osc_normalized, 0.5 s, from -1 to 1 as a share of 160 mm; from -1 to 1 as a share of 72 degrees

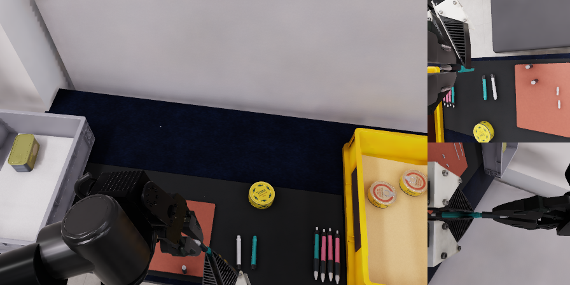R 400 23 215, 88 47 -5, 46 -81 37, 10. L 405 54 273, 5 -39 -92, 100 -1 6, 12. Camera 167 -16 1001, 54 9 -83, 16 -99 0

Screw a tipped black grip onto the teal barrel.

[-0.001, -0.003, -0.007, 0.000, 0.000, 0.000, 1.00, 0.001, -0.004, -0.010, -0.002, 0.001, -0.001, 1.00]
